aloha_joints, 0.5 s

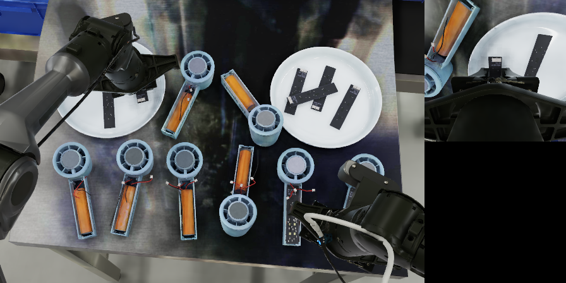R joints 54 62 -38 -4 63 82, 116 -169 85, 11 7 -99, 44 89 11, 53. L joints -23 113 -79 -1 48 -35, 391 135 37, 20 -9 -98, -22 97 -13, 19. Camera -20 13 859, 35 -1 -94, 0 -100 1
[-0.394, 1.964, -1.378, -0.020, 0.835, -0.619, 0.22, 0.937, 1.087, -0.656, -0.076, 1.101, 1.425, 0.62]

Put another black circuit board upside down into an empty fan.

[-0.319, 1.733, -1.176, -0.833, 0.909, -0.684, 0.16, 0.543, 1.374, -0.820, 0.814, 1.123, 1.057, 0.63]
